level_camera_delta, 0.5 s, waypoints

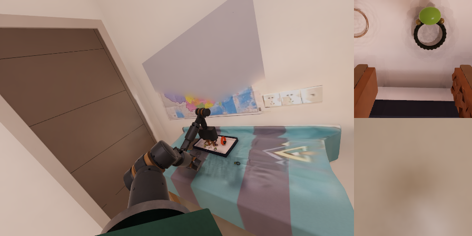R 420 862 -364, 52 84 14, 23 2 -97, 72. L 52 551 783, 2 100 0, 68 -1 -73, 31. Base. Head 77 37. Camera 609, -13 31 94, 92 38 0

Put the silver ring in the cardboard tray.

R500500500500500500500 L361499506501483500499 B500500500
